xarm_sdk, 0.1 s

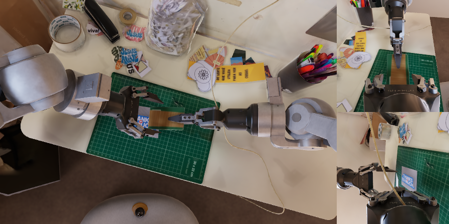R 413 -74 78, 8 92 -37, -3 -37 -93, 2. L 417 -46 75, -7 -73 -68, -100 10 -1, 69. Camera 303 2 700, 20 -11 -97, -2 -99 11
right.set_servo_cartesian([413.0, -74.4, 78.2, -112.0, -0.2, -4.8])
right.set_gripper_position(13)
left.set_servo_cartesian([416.7, -46.0, 74.6, -179.3, -47.0, -96.1])
left.set_gripper_position(575)

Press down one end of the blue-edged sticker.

right.set_servo_cartesian([413.1, -74.4, 78.3, -112.0, -0.3, -4.7])
right.set_gripper_position(0)
left.set_servo_cartesian([418.3, -20.0, 74.3, -179.4, -47.0, -95.9])
left.set_gripper_position(573)
